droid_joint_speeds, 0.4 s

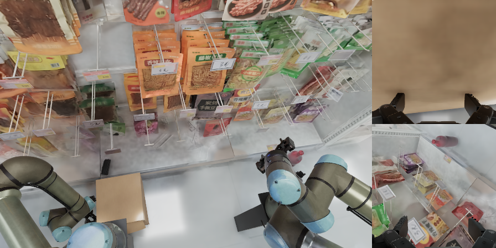R joints 128 -142 147 -112 -136 -2, 196 -294 795, 58 -45 -68, -31 65 -70, 88. L joints 127 9 106 -177 -133 -41, 233 487 82, 14 -74 -65, -99 -6 -14, 88. Camera -61 162 1539, 47 -17 -86, -19 -98 9

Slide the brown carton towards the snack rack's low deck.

[0.41, 0.20, 0.01, 0.26, -0.19, 0.46, 0.00, -0.14, 0.07, 0.08, -0.27, -0.06, -0.15, 0.00]
